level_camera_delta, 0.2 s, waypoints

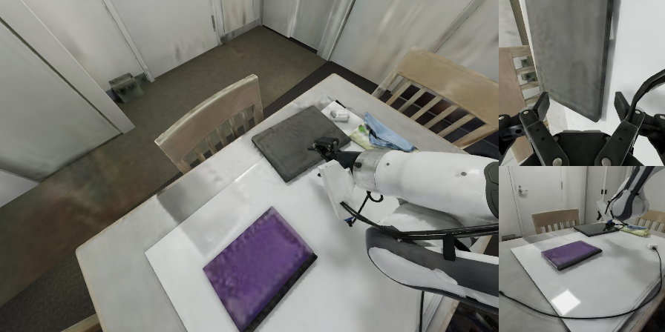R 201 463 251, -31 78 54, 43 63 -65, 88. Camera 544, 0 89 45, 100 0 0

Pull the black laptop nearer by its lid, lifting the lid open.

R506509528506500503499
